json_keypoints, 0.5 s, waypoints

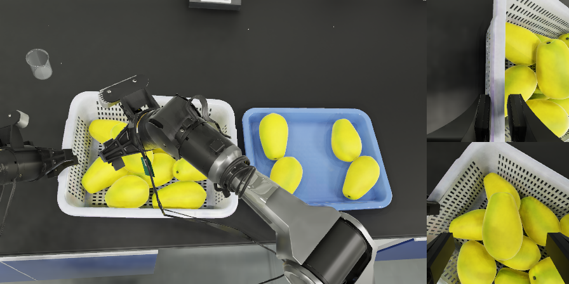R 322 14 180, 36 27 -90, 58 -82 -1, 83. L 302 150 105, 39 -54 -75, -3 -82 57, 15. Camera -3 -1 859, 42 -17 -89, -6 -99 16
{"right": {"points": [279.1, -18.1, 287.8, 292.2, 55.8, 181.0, 351.3, -28.2, 179.6]}, "left": {"points": [255.5, 214.2, 195.1, 301.2, 135.6, 114.9, 302.3, 164.2, 95.0]}}

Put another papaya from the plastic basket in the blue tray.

{"right": {"points": [291.7, -12.9, 199.2, 302.7, 62.2, 93.3, 360.9, -21.1, 89.1]}, "left": {"points": [254.6, 214.3, 192.2, 299.6, 142.4, 106.7, 300.1, 158.9, 95.4]}}
